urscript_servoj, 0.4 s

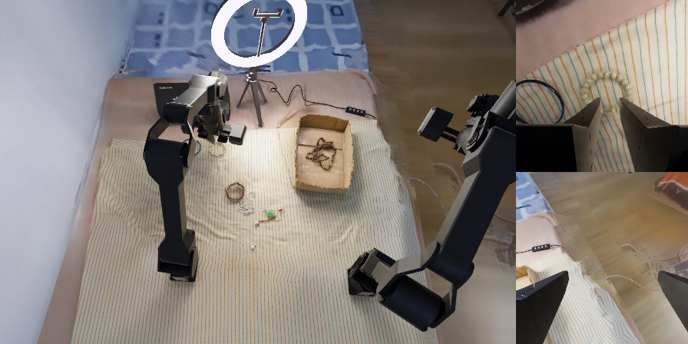R joints -31 66 77 -55 -1 -3, 271 -387 301, 63 -36 -69, -47 -88 3, 86. L joints -5 117 87 -59 0 5, 383 196 40, 1 -1 -100, -17 -98 1, 18. Camera -138 40 831, 47 2 -88, 7 -100 2
servoj([-0.5330, 1.1449, 1.3445, -0.9596, -0.0095, -0.0449]) # right
rq_move(0) # right
servoj([-0.0895, 2.0498, 1.5141, -1.0228, 0.0041, 0.0889]) # left
rq_move(203) # left

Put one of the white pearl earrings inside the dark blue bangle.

servoj([-0.3829, 1.8235, 1.2558, -0.9943, -0.0021, 0.3037]) # left
rq_move(198) # left
